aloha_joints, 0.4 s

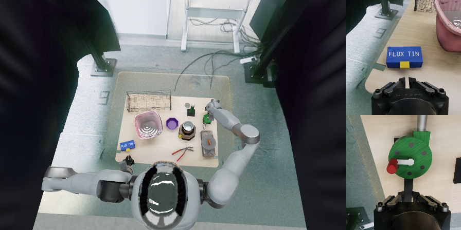R joints 2 56 -76 60 -57 25 -33, 638 -305 33, 37 -6 -93, 15 99 -1, 18. L joints 69 -17 54 -125 -69 -32 -65, 213 312 55, 62 18 -76, 29 -96 1, 9. Camera 13 -20 1427, 37 1 -93, 5 -100 1
[1.197, -0.305, 0.944, -2.177, -1.200, -0.565, -1.141, 0.09, 0.029, 0.976, -1.325, 1.046, -0.988, 0.432, -0.582, 0.18]

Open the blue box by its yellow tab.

[1.192, -0.318, 0.929, -2.144, -1.236, -0.556, -1.118, 0.07, 0.029, 0.976, -1.325, 1.046, -0.988, 0.432, -0.582, 0.00]
